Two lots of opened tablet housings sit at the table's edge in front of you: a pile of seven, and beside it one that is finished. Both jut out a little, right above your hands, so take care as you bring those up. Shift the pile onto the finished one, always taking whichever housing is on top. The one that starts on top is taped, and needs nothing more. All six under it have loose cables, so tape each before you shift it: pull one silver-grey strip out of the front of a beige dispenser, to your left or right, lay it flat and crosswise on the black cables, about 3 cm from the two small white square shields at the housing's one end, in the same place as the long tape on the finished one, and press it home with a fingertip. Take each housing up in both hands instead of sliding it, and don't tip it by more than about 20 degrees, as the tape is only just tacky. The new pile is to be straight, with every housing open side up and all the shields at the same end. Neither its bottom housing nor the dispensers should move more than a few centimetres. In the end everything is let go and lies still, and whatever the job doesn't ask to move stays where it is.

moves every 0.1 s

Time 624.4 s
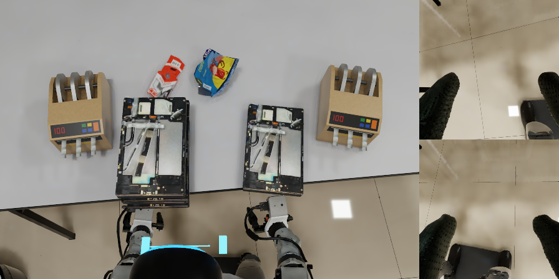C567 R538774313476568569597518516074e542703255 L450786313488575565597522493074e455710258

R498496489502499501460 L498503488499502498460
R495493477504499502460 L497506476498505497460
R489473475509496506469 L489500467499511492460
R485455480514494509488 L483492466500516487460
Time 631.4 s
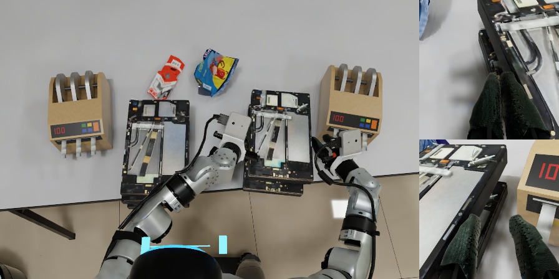C567 R568718344465540585594522528027e565688264 L523717348534560572592494461000e469686287

R499524503504496499500 L528519491505508497500
R490508501504497499500 L516504491505508497500
R482499499503498499500 L504495491504507497500
R484492500503498500500 L508488491504507498500
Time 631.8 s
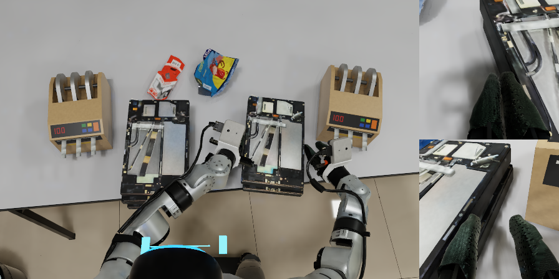C567 R566725343465540584593520530027e562690264 L521724348535559573592494461000e468689286

R493488504504499501500 L517486490503507498500
R499488505503499501500 L522488491503507497500
R499489504503499501500 L523487491503507497500
R499489504503499501500 L522487492503507497500
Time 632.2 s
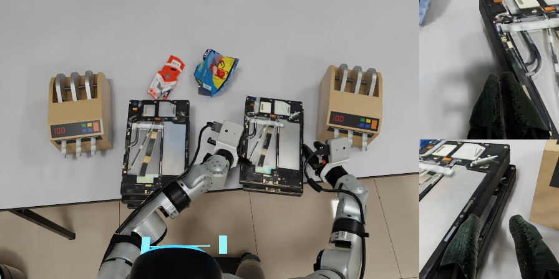C567 R565724343465541584594519529027e562691264 L520723348534559573592495461000e467689285

R499489504504499501500 L522488492503507497500
R497491503503498502500 L520489492502507497500
R495494502503498502500 L517491493502506497500
R493496502502497502500 L514493494501505497500
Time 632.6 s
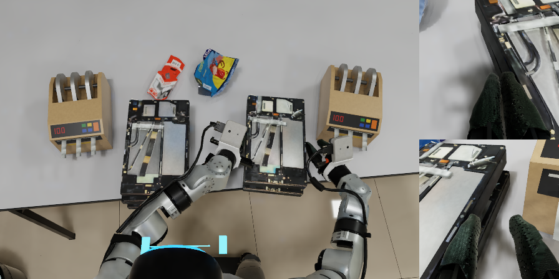C567 R566723344467540586594518528027e563691264 L521722347536557574591496459000e467689286

R492497502501497502500 L513495494500504497500
R492498501501497502500 L513495494500504497500
R492498501501497501500 L512495495500504498500
R492498501501497501500 L512495495500504498500
R492498501501497502500 L512495494500504497500
R492498501501497502500 L513496494500504497500
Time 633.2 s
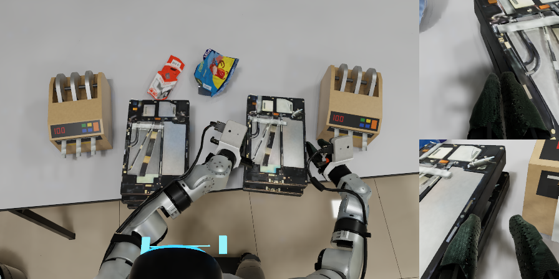C567 R566722344467539586594518528027e563691264 L521722347536557574591496459000e467689286

R492498501501497501500 L513495494500504497500
R492498501501497501500 L512496494500504497500
R491498501501497502500 L512496494500504497500
R491498501501497502500 L512496495500504497500
R492498501501497501500 L512496494500503497500
R492500497501498502500 L517497491500506497500
R491501493501500502500 L522498487500509496500
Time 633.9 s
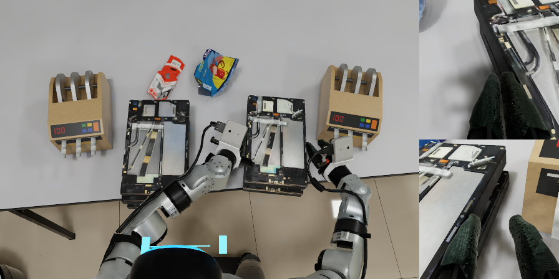C567 R567723343468539586595518527027e563691263 L522722347537557573590496457000e467689286

R491504494 L522502487500509496500
R490505497501498502500 L520505489500507496500
R490506499501497502500 L516506490500505497500
R490507499500497502500 L514506490499505498500
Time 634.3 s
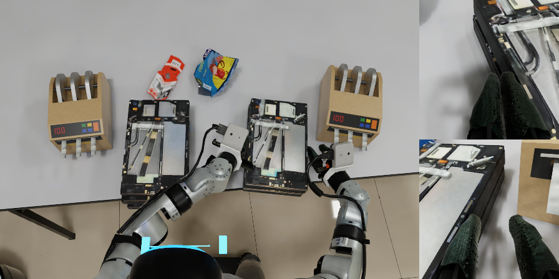C567 R568725341471539587595518524026e563692261 L523724346539556573589496455000e467690285

R492506501499496501500 L509505493499503499500
R494505503499496500500 L506504496499501500500
R498505503499496500500 L501504499499499500500
R502505503499497499500 L497504501499498500500
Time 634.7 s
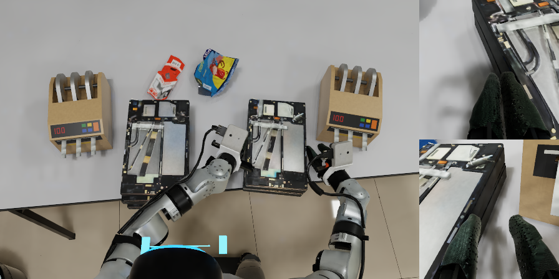C567 R567726342468538587594520526026e562691263 L522726346538557573590496456000e467690285

R505502495497495493500 L491494500498499501500
R507499486495494487500 L485485499497499502500
R511498477492490476500 L473472499495499504500
R516499473489489468500 L459464502493498506500
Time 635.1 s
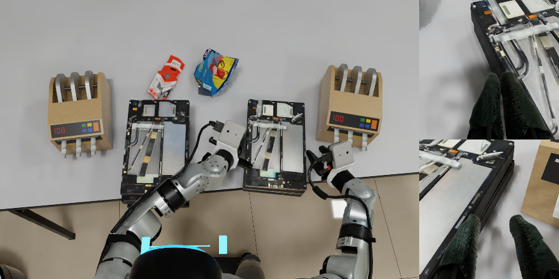C567 R567724338464547581592506538028e566689260 L519718345541559570588494453000e463688287

R520498473487488462500 L450462501492498506500
R522496475487488461500 L446464499493498505500
R524491480488489460500 L443467496495499503500
R526488484489490459500 L440469495497499502500
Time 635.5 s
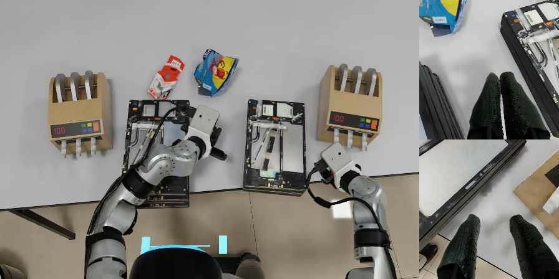C567 R570721331473568568581478554028e573682255 L505706345539565565588494453000e452683289

R525483492490492458500 L437474494
R525481497491495457500 L436478493500499501500
R521481505494498455500 L434484493
R519483509496500454500 L433488493
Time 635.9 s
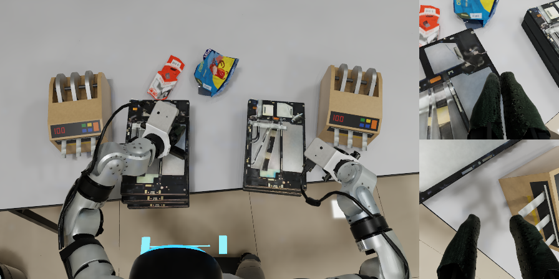C567 R572714331504582558551449569028e575673261 L481697342540565564587494452000e435678284

R516489512498502455500 L433491496498498503500
R517493512500504456500 L431493498498496506500
R520501512501505465500 L436496500497495507500
R524505513502505474500 L441498502497494507500
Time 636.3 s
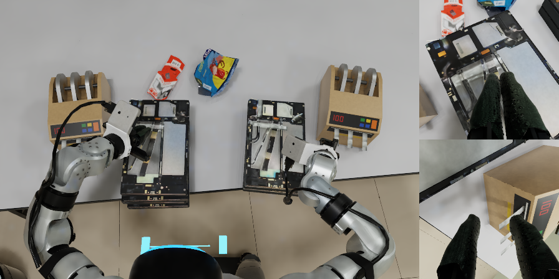C567 R571714336534576556525435572028e570672272 L463694340539568562587497450000e425672278

R529507513503505484500 L454501503497494506500
R529505515505504489500 L461504504497493506500
R524498511505503493500 L473503504498493504500
R519494507505503494500 L477502504500493503500
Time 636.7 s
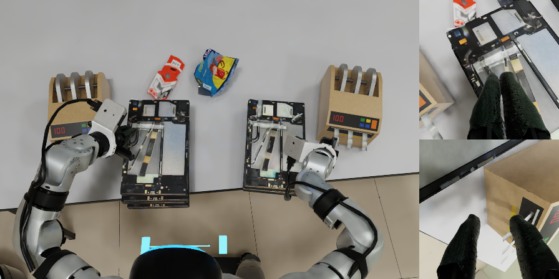C567 R574719339541573555520434573028e567675274 L456695340536572560587499450000e423669276

R516490505505503495500 L481500504500493502500
R516490504505503495500 L482500504500493502500
R515490504505503495500 L483500503500493502500
R515490504505503495500 L483501503500493502500
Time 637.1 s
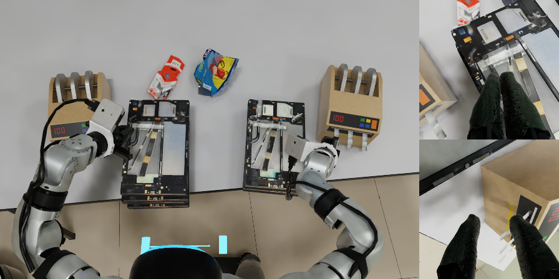C567 R576718340542571556520433571028e568675274 L454695340534572561588500452000e422669276

R512491503504503496500 L487500502500495501500
R508495501502502498500 L492500501500497501500
R505497500 L495500500
R502499500 L497500500
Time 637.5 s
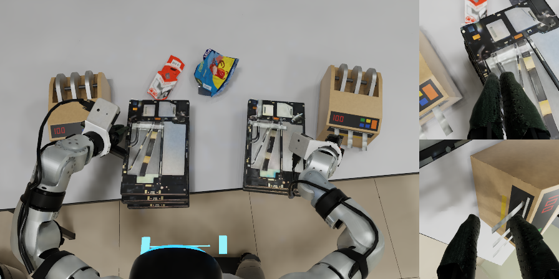C567 R578717340545569557520431569028e568674274 L452695341531572562589500455000e422668275

hold
hold
hold
R502500499500500500472
R503500498500500500472
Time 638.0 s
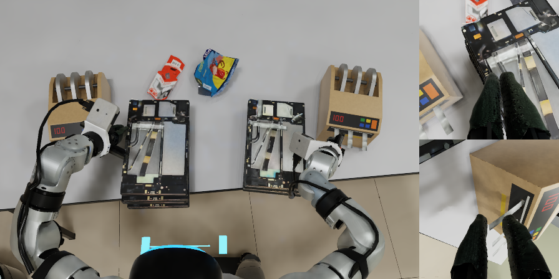C567 R579717340545569557519430569008e568674274 L452695341531572562589500455000e422668275

R502499499500500500487
hold
R498499487
R495498474
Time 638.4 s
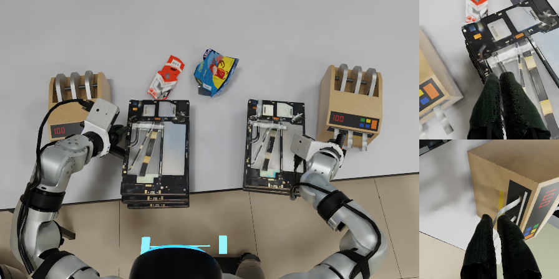C567 R579715338545567558518429568003e569674272 L452695341531572562589500455000e422668275

R492499462
R490499459
R488490473501497501500
R486483488502494501500
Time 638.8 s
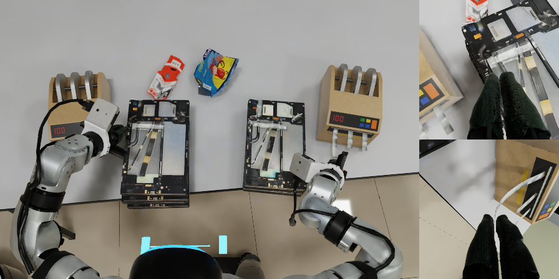C567 R577714326546568557518430569001e574672266 L451695341531572562589500455000e422668275

R477472505503486502500
R468466514503478502500
R461463519503474502500
R456467520502472503500
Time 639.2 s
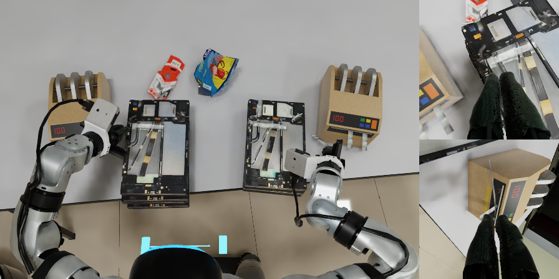C567 R570702330533565569504426567001e576665264 L452695341531572562589500455000e422668275

R452470520502471504500
R451472519501471504500
R447476518500471504500
R447479517500471504500e495502512
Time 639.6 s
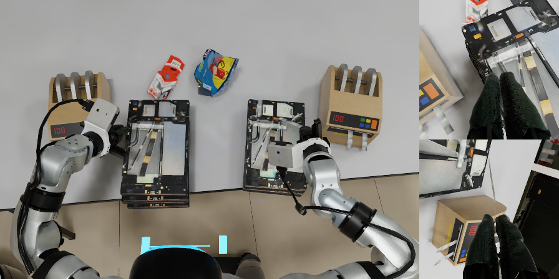C567 R550690339501562578481423561001e575660266 L452695341531572562589500455000e422668275

R445485514499472503500e492507516
R444486513500473503500
R442487512501474501500
R441495509499475500500
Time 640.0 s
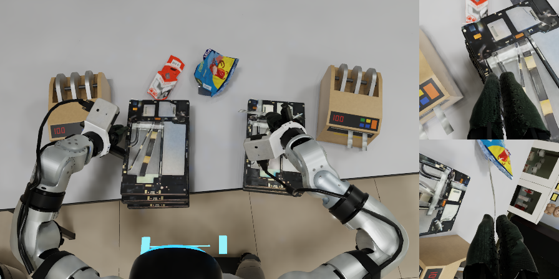C567 R529684344473560575465421551001e571662274 L452695341531572562589500455000e422668275

R440501506499475499500
R440503505499476499500
R440505503500477498500
R439505503500478497500
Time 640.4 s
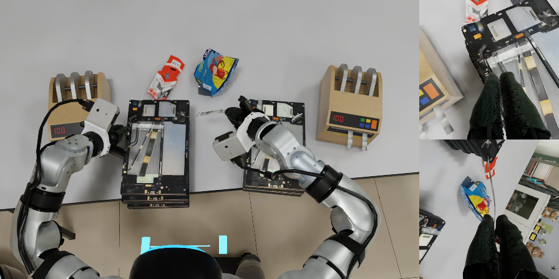C567 R510684345455560566453421540001e563664283 L452695341531572562589500455000e422668275

R439505502501478496500
R439505502502478496500
R439506501503479496500
R440506501503479496500
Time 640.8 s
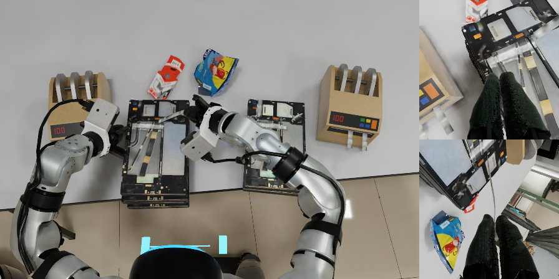C567 R484685346440560552440423520001e547663292 L452695341531572562589500455000e422668275

R446506501504481495500
R452506502504482495500
R467509502503487497500
R479512502502491498500
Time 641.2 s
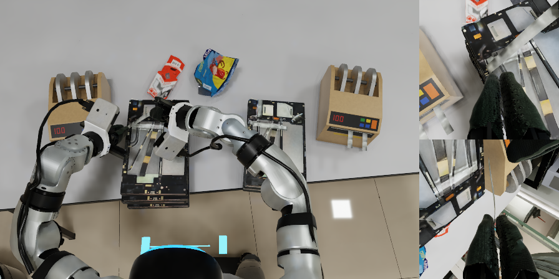C567 R467688347433561542434425503001e531660295 L452695341531572562589500455000e422668275

R496520501501496499500
R505525500
R511528498
R511528497
